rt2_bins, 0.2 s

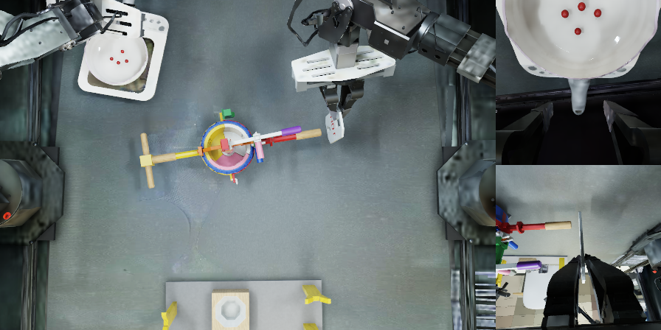R 134 -146 144, -50 -8 -86, 16 -99 0, 4. L 319 242 107, 49 -9 -87, 17 98 0, 51. Camera 0 7 849, 7 0 -100, 0 -100 0

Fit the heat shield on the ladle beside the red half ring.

0 127 133 128 129 128 127 255 128 128 128 128 128 128 43
